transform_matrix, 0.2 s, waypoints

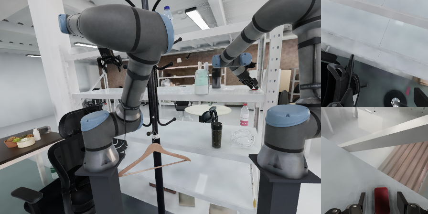R 597 -528 449, 19 -67 -72, -96 -27 0, 48. L 373 429 622, 48 0 -88, 1 -100 1, 87. Camera -565 -1 588, 97 14 -21, 13 -99 -7
right matrix: 0.199 -0.962 0.188 0.597 -0.687 -0.274 -0.673 -0.528 0.699 0.005 -0.715 0.449; gripper: 0.048
left matrix: 0.880 0.014 0.475 0.373 0.017 -1.000 -0.002 0.429 0.475 0.010 -0.880 0.622; gripper: 0.087

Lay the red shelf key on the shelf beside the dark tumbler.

right matrix: 0.202 -0.961 0.190 0.597 -0.686 -0.277 -0.673 -0.530 0.699 0.005 -0.715 0.446; gripper: 0.049
